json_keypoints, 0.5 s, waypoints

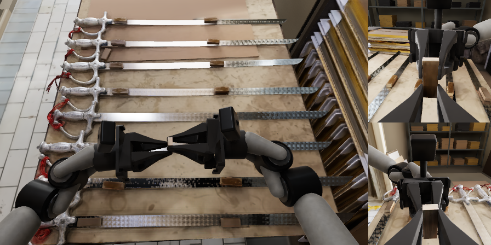R 476 -13 140, -1 100 4, 100 1 0, 16. L 475 2 115, 12 -99 3, -99 -12 1, 15. Camera 313 -33 552, 45 0 -89, 0 -100 0
{"right": {"points": [476.9, -133.3, 135.8, 458.3, -13.5, 140.2, 494.0, -13.2, 140.2]}, "left": {"points": [460.0, 121.5, 112.2, 457.2, 0.3, 115.6, 492.1, 4.6, 115.3]}}

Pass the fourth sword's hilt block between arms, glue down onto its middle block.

{"right": {"points": [476.8, -135.9, 135.5, 461.1, -16.1, 140.0, 491.1, -15.9, 140.0]}, "left": {"points": [460.2, 122.9, 112.4, 450.2, 0.6, 115.9, 501.1, 7.2, 115.5]}}
